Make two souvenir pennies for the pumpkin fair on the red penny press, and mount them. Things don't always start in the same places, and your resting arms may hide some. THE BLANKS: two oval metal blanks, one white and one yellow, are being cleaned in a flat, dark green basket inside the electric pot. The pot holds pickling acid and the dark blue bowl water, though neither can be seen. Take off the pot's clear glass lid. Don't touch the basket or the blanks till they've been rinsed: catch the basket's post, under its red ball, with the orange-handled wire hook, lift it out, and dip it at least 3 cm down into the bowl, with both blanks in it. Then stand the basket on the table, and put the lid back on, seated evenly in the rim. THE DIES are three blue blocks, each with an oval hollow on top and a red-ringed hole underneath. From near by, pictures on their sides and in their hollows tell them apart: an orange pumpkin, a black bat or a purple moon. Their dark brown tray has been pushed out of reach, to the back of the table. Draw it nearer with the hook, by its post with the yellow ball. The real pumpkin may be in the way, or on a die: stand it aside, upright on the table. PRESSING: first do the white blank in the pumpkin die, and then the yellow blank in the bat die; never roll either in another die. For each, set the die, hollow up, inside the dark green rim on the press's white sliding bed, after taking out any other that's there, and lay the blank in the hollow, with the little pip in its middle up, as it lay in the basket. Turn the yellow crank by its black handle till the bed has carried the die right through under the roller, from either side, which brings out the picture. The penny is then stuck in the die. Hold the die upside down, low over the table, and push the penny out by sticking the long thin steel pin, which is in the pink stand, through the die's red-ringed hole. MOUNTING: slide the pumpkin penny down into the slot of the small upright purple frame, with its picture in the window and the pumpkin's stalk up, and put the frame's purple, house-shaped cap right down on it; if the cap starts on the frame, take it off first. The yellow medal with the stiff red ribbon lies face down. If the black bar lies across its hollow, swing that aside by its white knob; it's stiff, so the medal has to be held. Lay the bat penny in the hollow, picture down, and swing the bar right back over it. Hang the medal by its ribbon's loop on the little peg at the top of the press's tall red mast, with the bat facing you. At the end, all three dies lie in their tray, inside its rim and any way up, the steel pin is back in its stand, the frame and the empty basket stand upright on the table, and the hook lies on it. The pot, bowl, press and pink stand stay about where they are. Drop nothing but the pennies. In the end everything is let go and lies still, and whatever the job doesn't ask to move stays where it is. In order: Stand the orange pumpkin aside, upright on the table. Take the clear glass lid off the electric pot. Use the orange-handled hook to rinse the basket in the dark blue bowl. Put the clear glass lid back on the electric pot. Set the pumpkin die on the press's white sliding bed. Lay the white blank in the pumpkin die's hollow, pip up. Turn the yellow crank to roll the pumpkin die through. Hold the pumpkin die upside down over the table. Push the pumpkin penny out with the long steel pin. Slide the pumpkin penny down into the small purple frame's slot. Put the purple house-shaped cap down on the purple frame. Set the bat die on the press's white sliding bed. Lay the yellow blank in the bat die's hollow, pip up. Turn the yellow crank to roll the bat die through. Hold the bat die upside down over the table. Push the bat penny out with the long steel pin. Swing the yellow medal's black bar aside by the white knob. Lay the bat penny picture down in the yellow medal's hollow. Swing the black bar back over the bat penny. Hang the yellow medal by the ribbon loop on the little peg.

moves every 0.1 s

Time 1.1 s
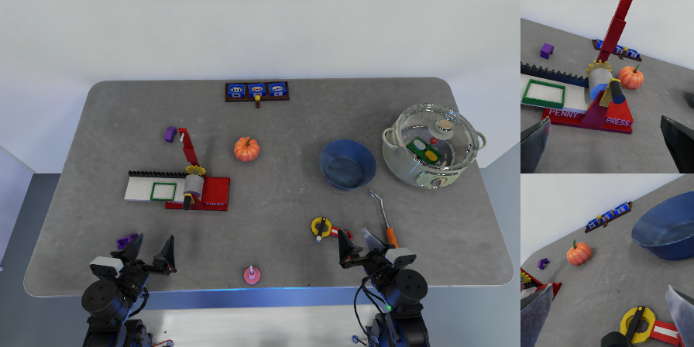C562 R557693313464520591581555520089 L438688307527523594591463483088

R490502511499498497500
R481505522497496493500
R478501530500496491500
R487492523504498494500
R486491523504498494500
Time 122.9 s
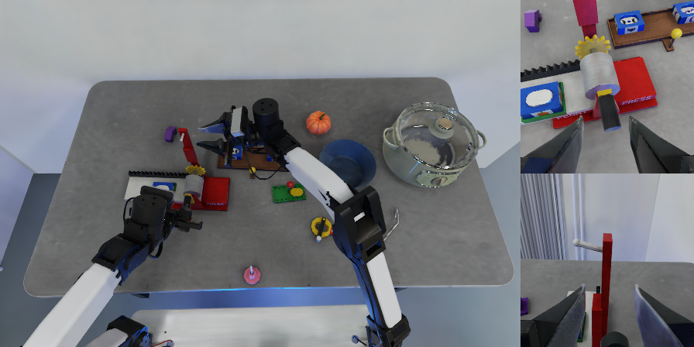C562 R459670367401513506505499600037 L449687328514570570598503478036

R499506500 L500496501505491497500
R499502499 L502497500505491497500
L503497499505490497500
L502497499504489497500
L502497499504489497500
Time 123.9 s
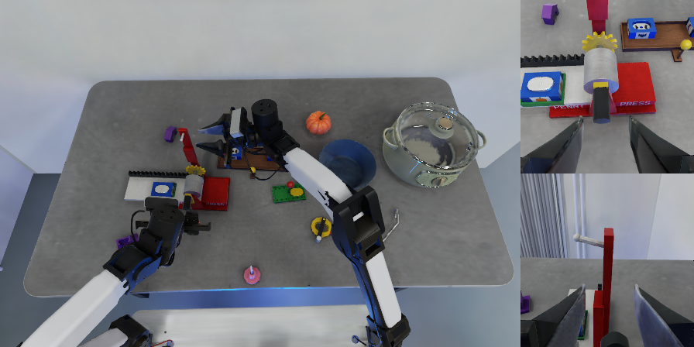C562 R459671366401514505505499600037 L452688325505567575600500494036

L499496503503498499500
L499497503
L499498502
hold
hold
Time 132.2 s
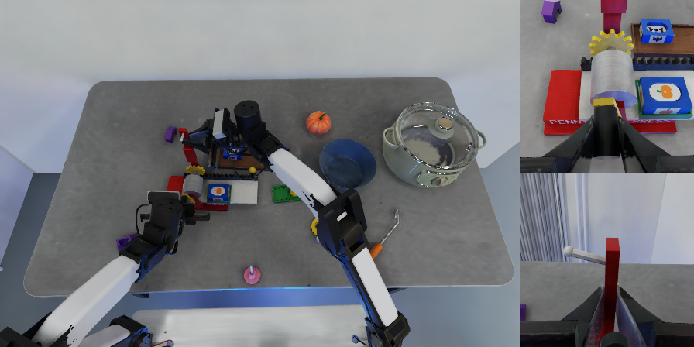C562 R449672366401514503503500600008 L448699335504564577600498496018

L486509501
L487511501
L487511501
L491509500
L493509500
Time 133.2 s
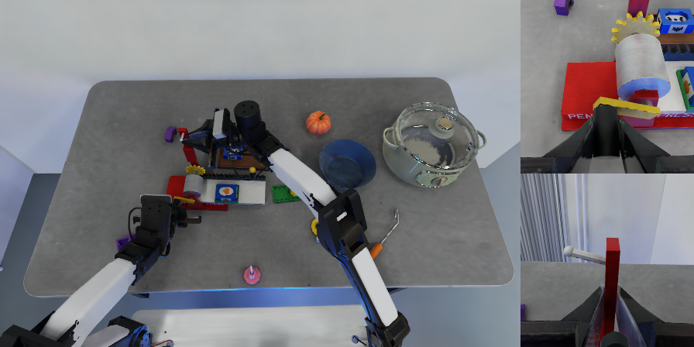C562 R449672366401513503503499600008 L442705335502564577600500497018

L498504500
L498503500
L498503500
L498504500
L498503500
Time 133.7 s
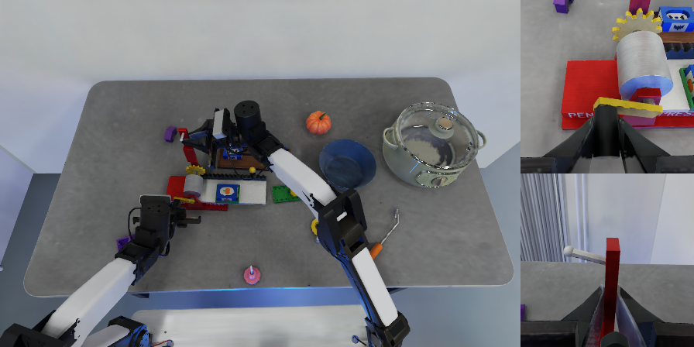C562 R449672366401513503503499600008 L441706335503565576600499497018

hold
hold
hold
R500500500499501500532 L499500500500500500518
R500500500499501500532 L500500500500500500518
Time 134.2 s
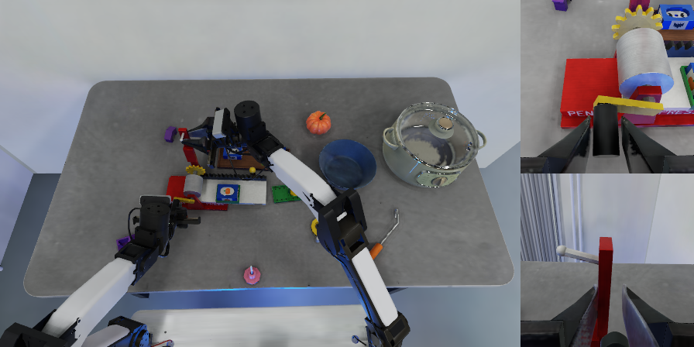C562 R449673368401514508507498600026 L441706335503565576600499497028

R500500495498498500522 L500499500500500500512
R499498490498495501505
R499498491498495501500 L500498501
R499498494499497500500 L500498501
R499499496 L500498501
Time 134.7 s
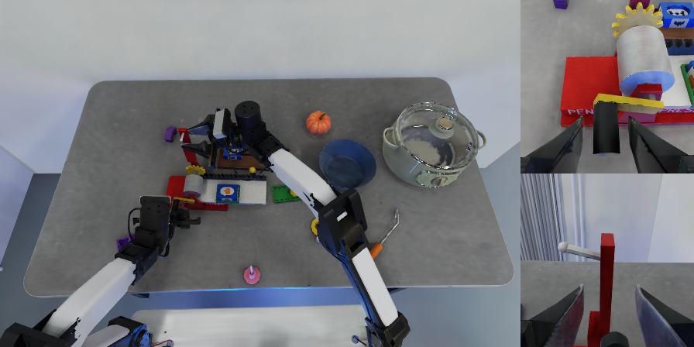C562 R449673367401514505505500600039 L441707335503565576600499496035

R514498495499501500500 L501486494
R528496492499502499500 L501474487
R537493493500504499500 L501468483499500500500
R525494497 L500483487
R523498494500505499500 L512492493493499501500
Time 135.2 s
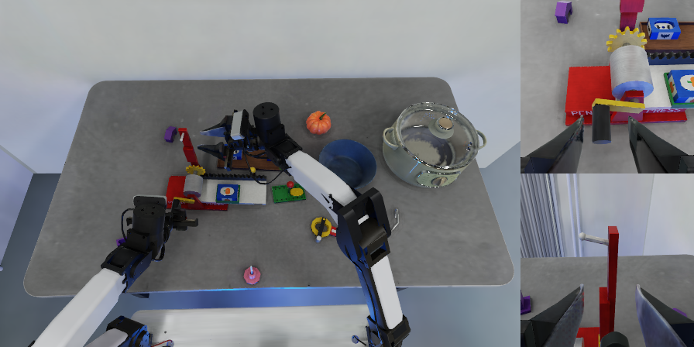C562 R461671364402516509509502600039 L443696330504566575600499495035

R525502485498508497500 L524493497490499501500
R533497485498511496500 L531488498489498501500
R523495493500508498500 L518494497492498501500
R523498493499508497500 L518496497491498501533
R528503488497510496500 L524494499489498501533
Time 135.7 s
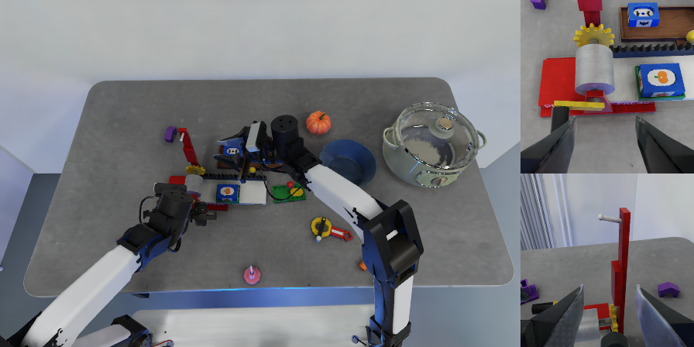C562 R473671357404522520521504598039 L456692331504576565600500494055

R534498485497512495500 L533490500487498500520
R523497492498509497500 L519496498491498501500
R523500492497509497500 L514502501491498501500
R529503488496510496500 L517505505489498502500
R535499485497512495500 L524505508487499501500
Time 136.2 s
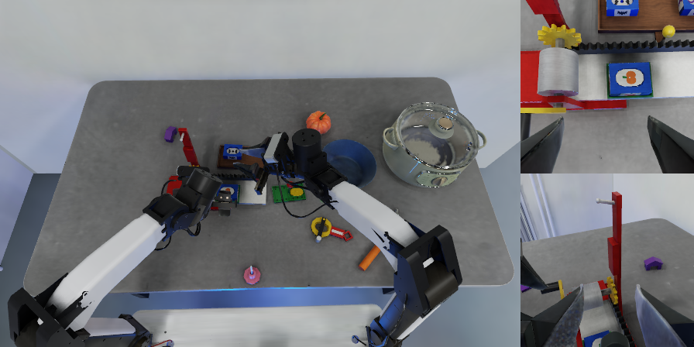C562 R487669350410528532536507593039 L467690334503585552600500495066

R524499491498508496500 L515505503490499501500
R524502491497508496500 L509512506490499501500
R529504487496510496500 L509519513489499501500
R535501484497512495500 L511524518487499501500
R523501491498508497500 L506516510491499500500
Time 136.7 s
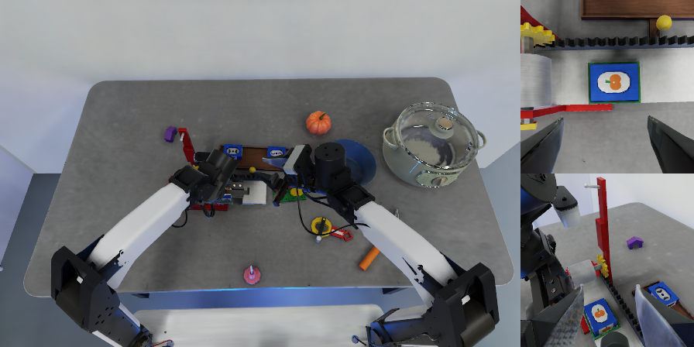C562 R500669344417535543548508587039 L473696340502593537600500496066

R524504491497508496500 L505518511491500500500
R530507487496510495500 L507523516489500501500
R536504484496512495500 L509532520486500502500
R523504490498508497500 L505522510490500501500
R523507490497508496500 L500510501495500501500
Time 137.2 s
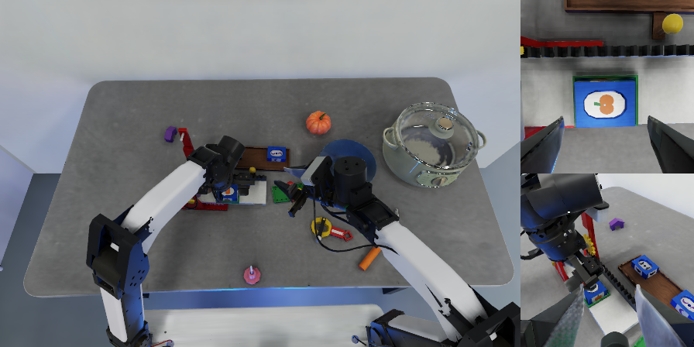C562 R512670338425541552560508580039 L476706347502597524600499497066

R529509487497510496500 L499501498
R535508484497512495500
R523506490498508496500 L500502499
R523508490497508496500 L500502499
R529511487497510496500 L500502499
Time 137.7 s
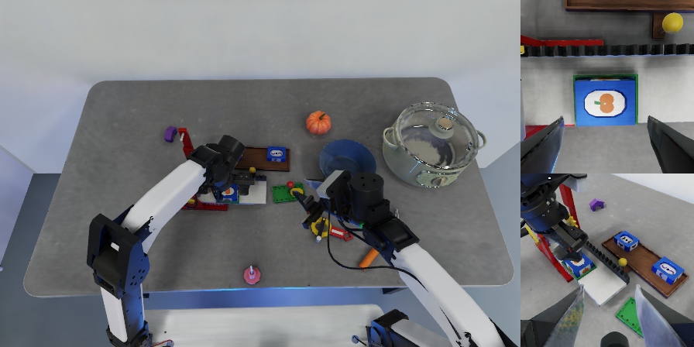C562 R524674332435548559570507571039 L475705347501597523600499497066

R535512483496512495500 L500502499
R524509489497508496500
R524509489497508496500
R529511486497510496500
R534512483497511495500
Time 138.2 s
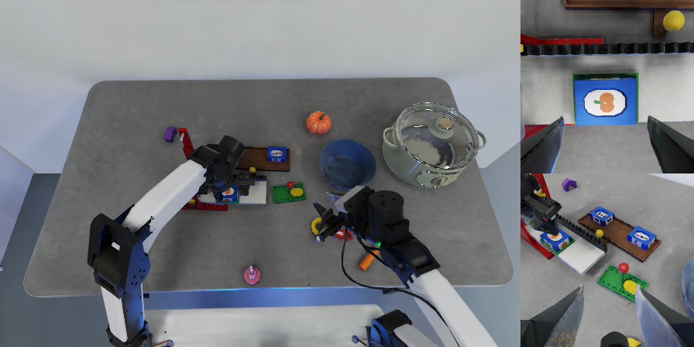C562 R538678326448554566580506559039 L475706347501597523600500497066

R524509489497508496500
R524509488497508496500
R529510486497509496500
R533512483497510495500
R523509488498507496500
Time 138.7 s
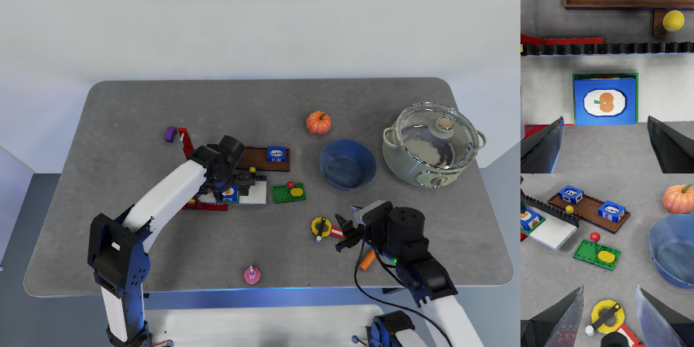C562 R550682320460559570588504547039 L476706347501597523600500497066

R519508489498506496500
R518506491499506497500
R517506491499505497500
R515505493499504497500
R511504494499503497500
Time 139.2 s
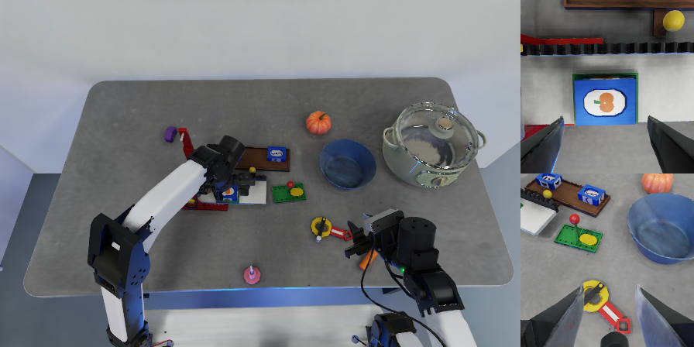C562 R558684316468562571592502539039 L476706347501597523600500497066

R508503494499502498500
R508503495499502498500
R508502496500502498500
R507502496500502498500
R507502496
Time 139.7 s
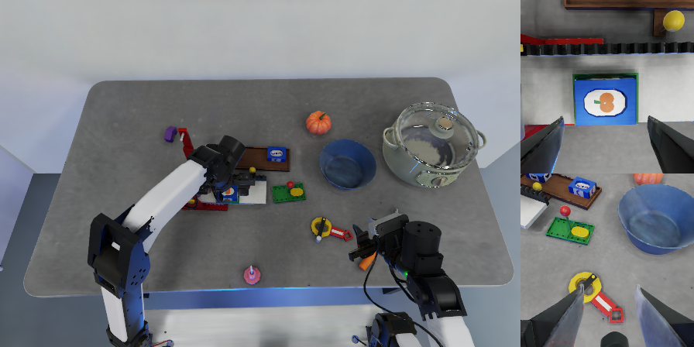C562 R561686314472564572593500536039 L476706347501597523600500497066

R505502497
R502501498
hold
hold
hold
L500508502
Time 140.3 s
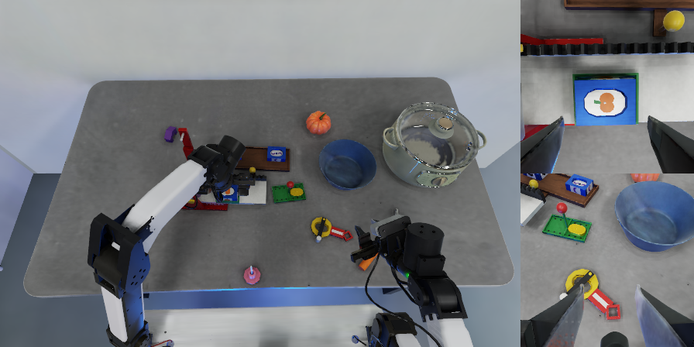C562 R562686314473564572594500535039 L476706347501597523600500497066

L500515504
L500517504
L500512505
L500508505
L500508504
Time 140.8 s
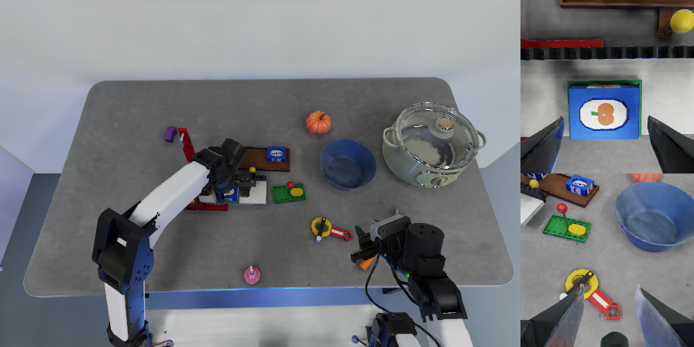C562 R562686314473564572593499536039 L476711348501597523600500497066

L499509504
L499507503
L499507501
L500508500
L500509500
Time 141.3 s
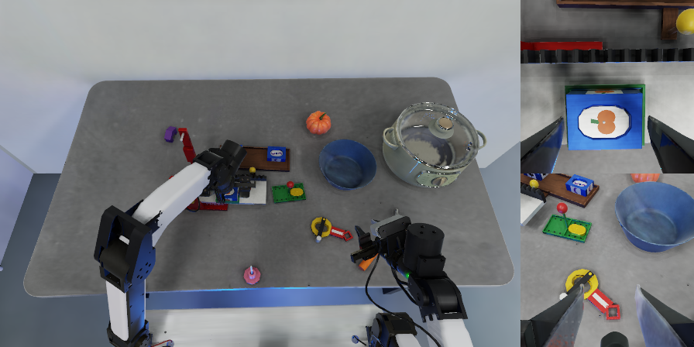C562 R562686314473564572593499536039 L476714349501597523600500497066

L500508501
L500505501500501499460
L499503501500501499460
L500502500500500499460
L500502500500500499460
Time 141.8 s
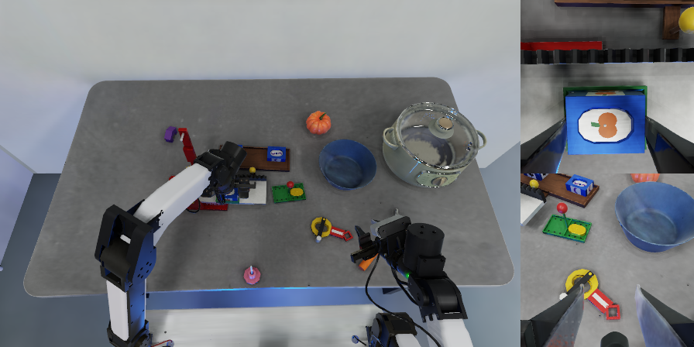C562 R562686314473564572593499536039 L476715349501597523600500497060

L500502500500500499460
L500502500
hold
hold
hold
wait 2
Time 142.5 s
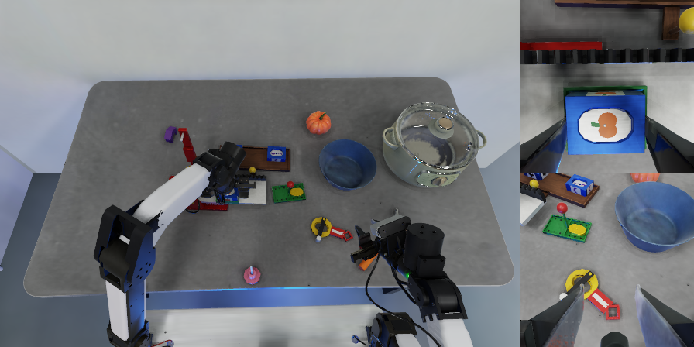C562 R562686314473564572593499536039 L476715349502597523600499497060

R491497505496500507523 L500497500
R483495510492499514523 L500492500
R477492514491499518514 L500479500501501500490
R476490514491499519500 L501466499503501500490
R476489515491499519500 L506464499509504496490
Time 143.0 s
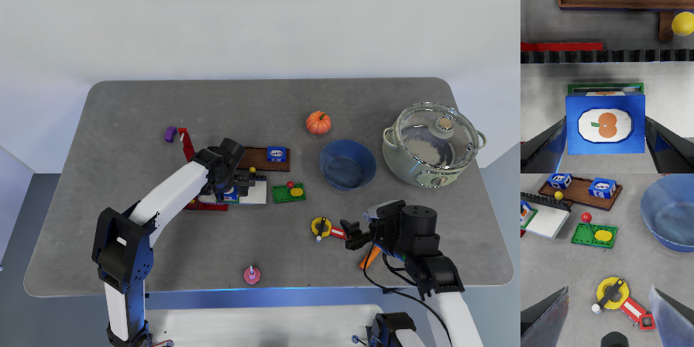C562 R554684318458566562590524536062 L476710349503597524600498496060

R476489515491499519500 L510468499515506493490
R476490514491499519500 L513474499519507492490
R476489514492499519500 L514475501520507491490
R476489514491499520500 L515473504521507491490
R476488515491499520500 L515472505521507491490
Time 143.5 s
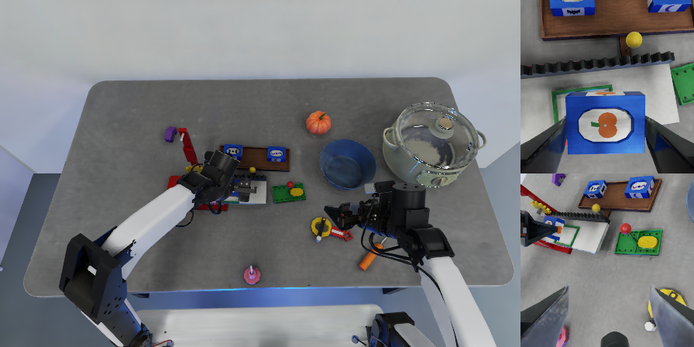C562 R543681324438561549578555530062 L480702346518587546598489484060

R476489515491498519500 L515471504521507490490
R477489515491498519500 L515470503521506490490
R477488515491499519500 L516469503522506490490
R476488515491499519500 L516469503522507490490
R476488515492499519500 L515468504522507489490
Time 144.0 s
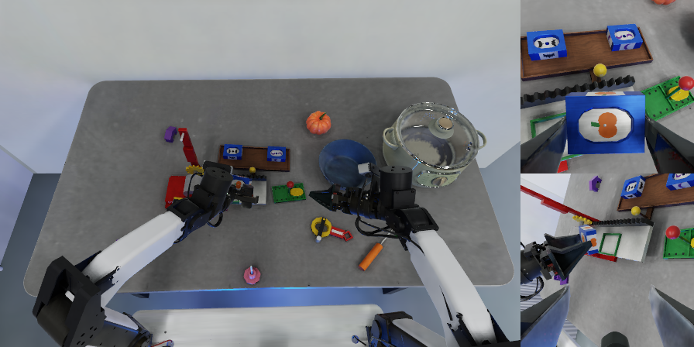C562 R532678330421548538557579520062 L486695345533568565594483470060

R477488516491498519500 L515467503522507489490
R477488516491498519500 L517466501522507489490
R477488515491498519500 L517465501522507489490
R477487515491499519500 L517464501522507488490
R477489515490499519500 L516463500522508488490
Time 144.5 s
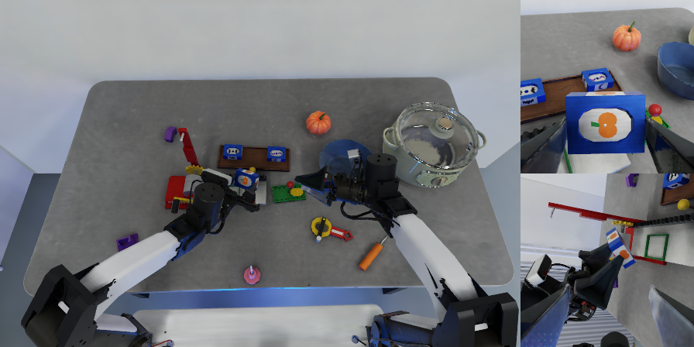C562 R521674336409528530532595507062 L491688345548543577588482455060

R477489515490499519500 L516463499522508488490
R477489515490498520500 L516463499522508488490
R478488515491498520500 L516464498522507488490
R480488514492499518500 L514466497520507489490
R486490509494499512500 L510471498515505491490
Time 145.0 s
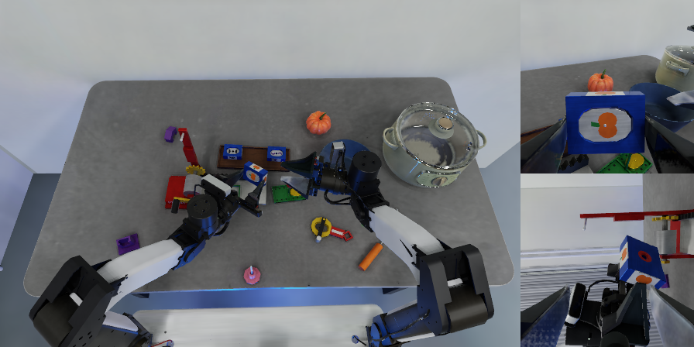C562 R511670342403506525504600492062 L496679344560515579580485442060

R494494505497500506500 L509472498515505492490
R498498503 L509474498515504492490
R499499502 L509474497514504492490
R499500502 L506477497510503494490
R499501502 L505479497509503494490
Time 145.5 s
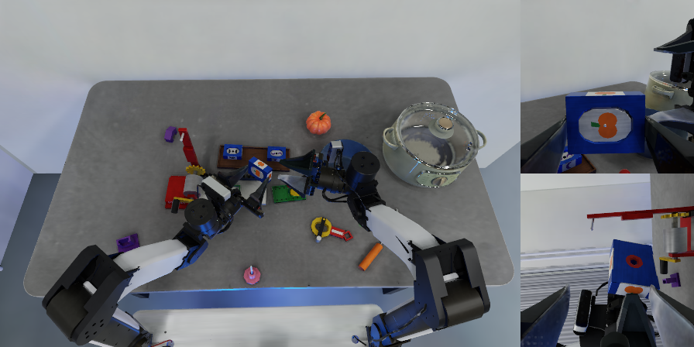C562 R511669342403504524501599490062 L499674344565499576576488436060

R499501502 L506481497510503495490
L506481497510503494490
L505479496511503494490
L505480496510504494490
L504483497507503496490
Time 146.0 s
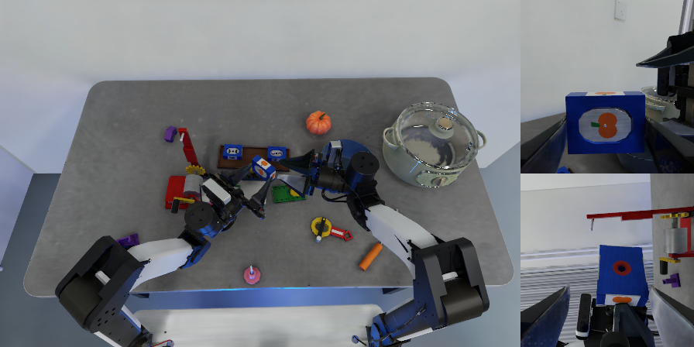C562 R510669343403503524501600490062 L501672343568487572572492431060

L502486498505501497490
L501487499504500497490
L501487500503500498490
L501488499503500498490
L501488499503500498490
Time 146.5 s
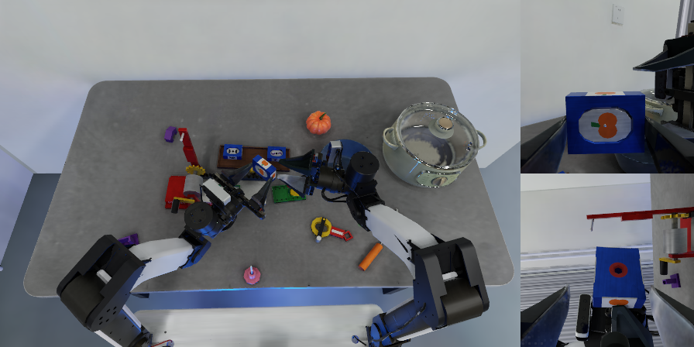C562 R510669343403503524501600490062 L501671343568486572572492431060

L501490499502500498490
L500492499
L500496500
hold
hold
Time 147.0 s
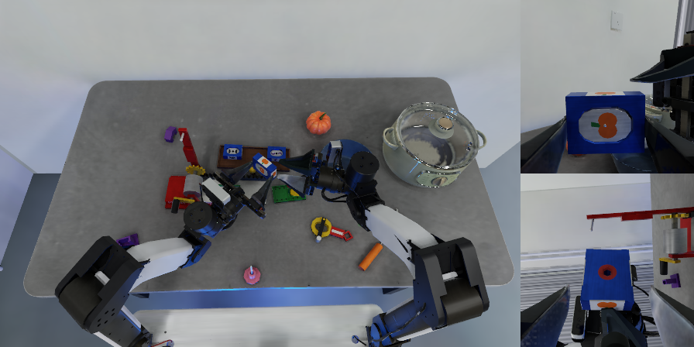C562 R510669343403503524501600490062 L502668342568483571571493430060

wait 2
R492499502
R485499504501499499500
R484500504
R489501503
R492502503
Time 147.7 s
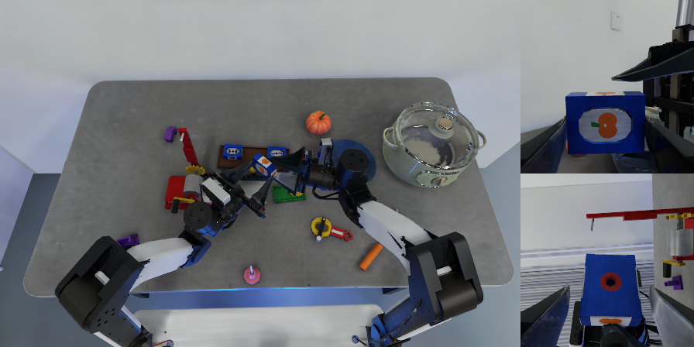C562 R505668344403504523502600491062 L502668342568483571571493430060

R492501503
R492502503
R493502502
R493502502
R493501503
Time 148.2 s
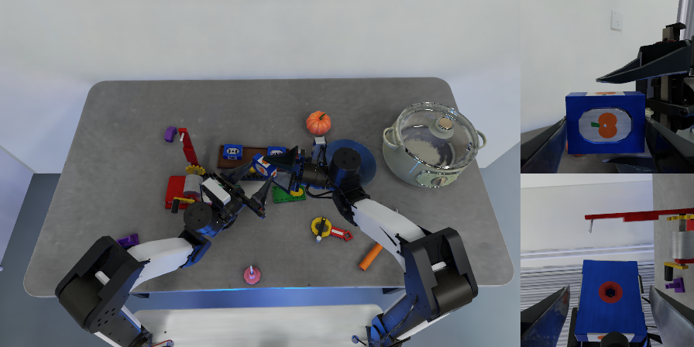C562 R501669345403504523502600491062 L502668342568483571571493430060

R495501502
R498501501500500499460
R500500500500500499460
R500501500500500499460
R500501500500500500460
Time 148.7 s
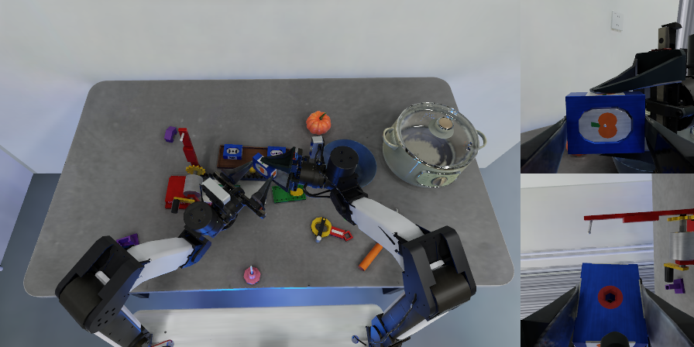C562 R500669345403504523502600491046 L502668342568483572571492431060

R500500500500500500460
R500500500500500500460
hold
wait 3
L500500500500500500516
L500500500500500500516
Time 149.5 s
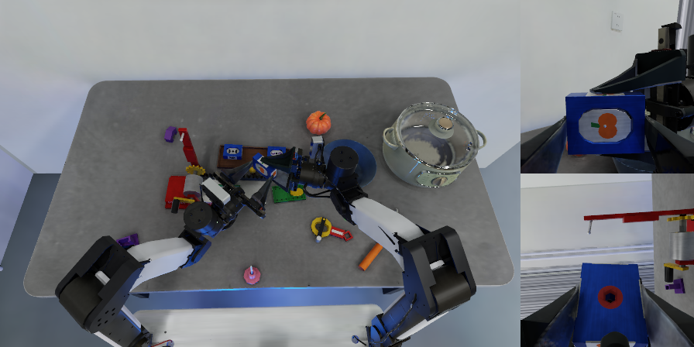C562 R500669345403505523502600490046 L502668342568482571571492430067

R501501500501500499490 L490503489500500501514
R501501499503500499490 L480510478
R501501499503499499490 L476511474499501502500
R501508496509497496490 L484509476496503509500
R501516492515495493490 L493507476494506515500
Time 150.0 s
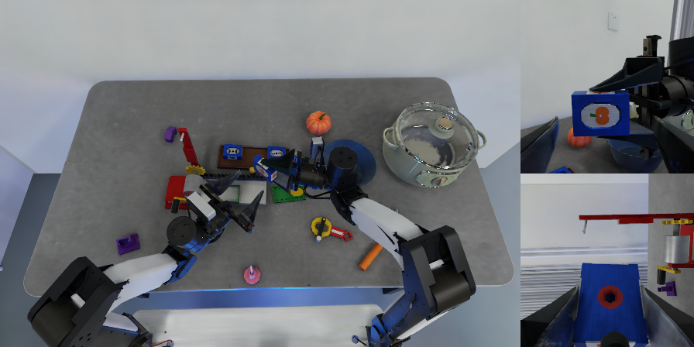C562 R500672345403507523506600497046 L494667332570485570570495429074

R501522489518494491490 L499511476491507520460
R501523488519493490490 L502518475489508523460
R501522488520493490490 L502518475489508524460
R500523487520493490490 L501516475489508523479
R500524487520493490490 L500518476489508523491
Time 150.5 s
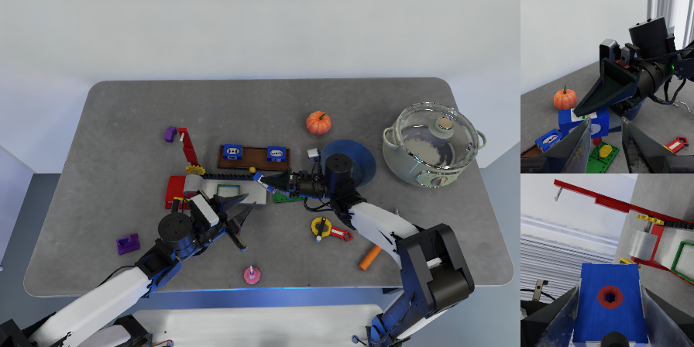C562 R501683340403516518520594527046 L495668321577516561561505421023

R500523487520492490490 L500519476489508523500
R500523488520492490490 L499521476489508523500
R500523487520493490490 L498521476490508522500
R500524487519493490490 L497522478491508522500
R500523489520493490490 L496522479491508522500
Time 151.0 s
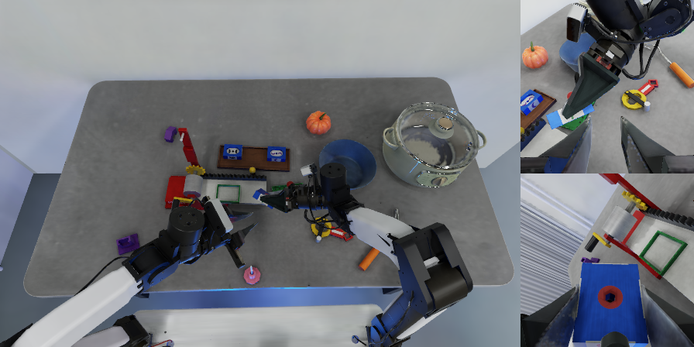C562 R501694335405526514530578555046 L496673311575548546548510413022

R500522489520493490490 L496523480491507522500
R500523488520493490490 L496525480491507522500
R500523488519493490490 L495526481491507522500
R500523489519493490490 L494525482491508522500
R500523489519493490490 L494525482491508521500
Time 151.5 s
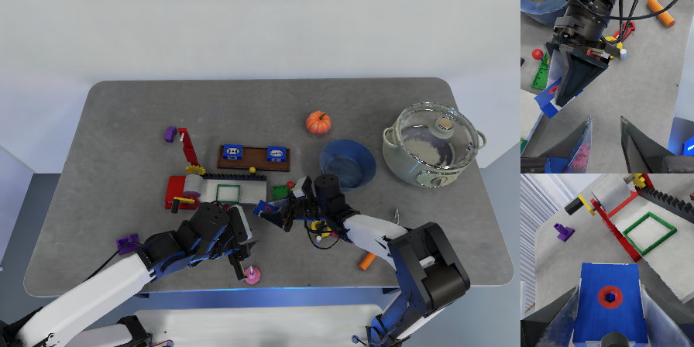C562 R502706330408537514533553578046 L497682304560575530534510407022

R501523489519493490490 L494524481491508521500
R500522489520493490490 L494524481491508521500
R500521490520493491490 L494523481492508521500
R499512495513495495490 L494516487495505515500
R499510496512496496490 L494513489495504513500
